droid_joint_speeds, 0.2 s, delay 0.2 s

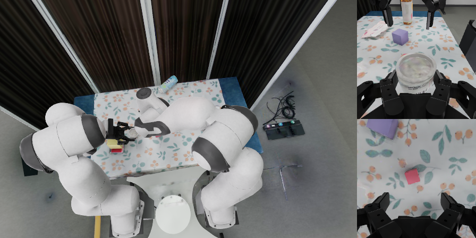R joints 19 8 20 -133 -4 140 93, 401 78 154, 0 0 -100, -100 10 0, 84. L joints -3 11 24 -148 -66 108 115, 374 203 119, 6 -86 -50, -100 -7 0, 58. Camera -92 -37 1173, 46 -3 -89, -8 -100 -1

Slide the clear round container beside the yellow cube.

[-0.26, 0.13, -0.28, -0.09, -0.02, 0.22, -0.07, 0.00, 0.42, 0.35, 0.21, 0.51, 0.40, -0.45, 0.13, 0.79]
